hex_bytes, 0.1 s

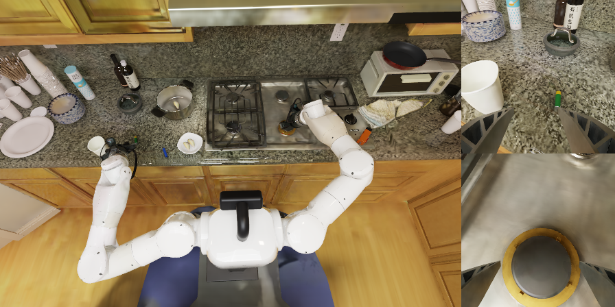R 299 1059 779, -18 87 46, 93 0 36, 84. L -536 950 585, -36 57 74, 90 0 43, 47. Camera 1092, -1 87 49, 100 2 0

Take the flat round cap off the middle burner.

7F6805800800800800000800800800800800800757
